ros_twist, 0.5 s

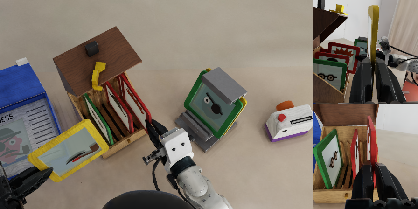R 330 29 115, 80 60 -8, 60 -80 0, 5. L 188 200 207, 60 -78 18, -80 -57 17, 5. Camera -3 -3 859, 45 3 -89, 7 -100 1

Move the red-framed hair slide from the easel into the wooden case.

right_twist: {linear: {x: -0.001, y: 0.000, z: 0.000}, angular: {x: 0.00, y: 0.01, z: 0.00}}
right_gripper: {position: 0.000}
left_twist: {linear: {x: 0.000, y: 0.000, z: 0.000}, angular: {x: 0.00, y: 0.00, z: 0.00}}
left_gripper: {position: 0.000}
